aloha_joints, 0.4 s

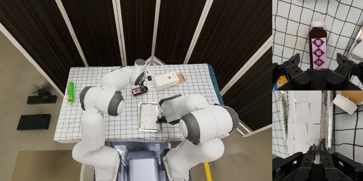R joints 41 -5 -30 -171 80 153 -107, 265 -149 47, 3 50 -86, -6 -86 -50, 10. L joints -13 28 -12 -111 9 138 -3, 562 -15 98, 0 0 -100, -96 -29 0, 85. Camera -118 13 1253, 49 1 -87, -3 -100 -2
[-0.235, 0.487, -0.211, -1.937, 0.153, 2.406, -0.047, 1.00, 0.712, -0.092, -0.525, -2.991, 1.401, 2.673, -1.874, 0.12]

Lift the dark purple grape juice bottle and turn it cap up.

[-0.251, 0.606, -0.184, -1.917, 0.182, 2.506, -0.062, 1.00, 0.715, -0.125, -0.514, -2.999, 1.374, 2.686, -1.829, 0.29]
